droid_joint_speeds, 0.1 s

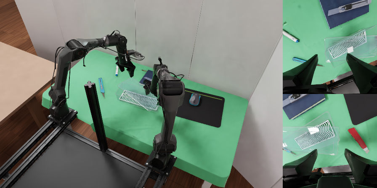R joints 32 95 -63 4 55 48, 273 -125 129, 5 14 -99, -32 -94 -15, 81. L joints -24 116 -96 -7 70 -3, 377 102 147, 2 -15 -99, -33 -93 13, 80. Camera -523 -464 1054, 62 32 -72, 46 -89 0

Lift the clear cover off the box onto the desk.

[-0.01, 0.01, -0.01, 0.00, 0.01, -0.01, 0.20, 0.00, -0.08, 0.09, 0.02, -0.04, 0.01, 0.20]
